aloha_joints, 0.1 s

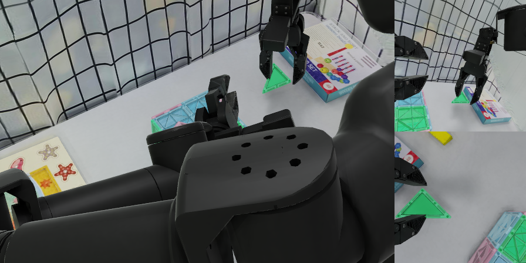R joints -83 -46 106 -86 2 5 71, 463 -234 82, -11 -4 -99, 80 60 -11, 53. L joints -69 53 -112 -142 8 46 31, 389 -19 226, 71 -65 -27, -46 -14 -88, 31. Camera -108 381 872, 53 -36 -77, -56 -83 0
[-1.201, 0.920, -1.947, -2.482, 0.137, 0.808, 0.540, 0.28, -1.446, -0.806, 1.849, -1.508, 0.029, 0.091, 1.245, 0.49]

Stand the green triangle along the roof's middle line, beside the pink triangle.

[-1.201, 0.920, -1.947, -2.482, 0.137, 0.808, 0.540, 0.28, -1.480, -0.805, 1.821, -1.600, -0.028, 0.256, 1.314, 0.40]
